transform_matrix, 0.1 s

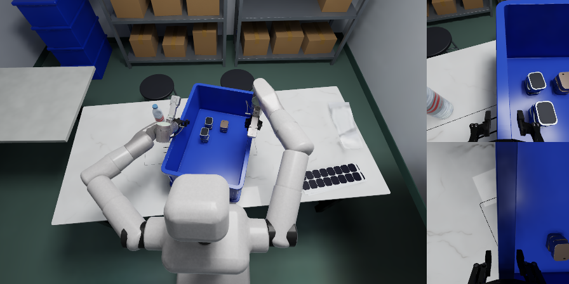R 549 -228 209, -5 1 -100, 25 97 0, 38. L 609 149 216, 73 -19 -65, -24 -97 1, 40. Camera -105 -40 1193, 51 2 -86, -1 -100 -2
right matrix: -0.968 0.247 -0.048 0.549 0.247 0.969 0.008 -0.228 0.049 -0.004 -0.999 0.209; gripper: 0.038
left matrix: 0.635 -0.245 0.733 0.609 -0.156 -0.970 -0.189 0.149 0.756 0.006 -0.654 0.216; gripper: 0.040

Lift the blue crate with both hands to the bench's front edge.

right matrix: -0.967 0.248 -0.055 0.549 0.248 0.969 0.009 -0.227 0.056 -0.004 -0.998 0.207; gripper: 0.000
left matrix: 0.637 -0.245 0.731 0.609 -0.161 -0.969 -0.185 0.149 0.754 0.000 -0.657 0.216; gripper: 0.000
